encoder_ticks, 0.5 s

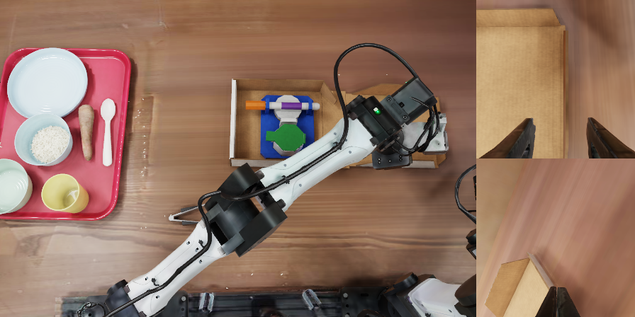R joints -56 86 17 36 -38 38, 260 -459 88, 87 -22 -44, -49 -40 -78, 0. L joints -58 150 140 -53 17 32, 295 -283 90, -1 -53 -85, -100 4 -1, 36. Camera 45 44 905, 29 0 -96, -2 -100 -1
1414,3025,2240,2458,1617,2485,0,1386,3757,3637,1446,2244,2410,36

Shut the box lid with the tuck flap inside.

1414,3025,2239,2459,1617,2485,0,1386,3762,3636,1448,2251,2410,36
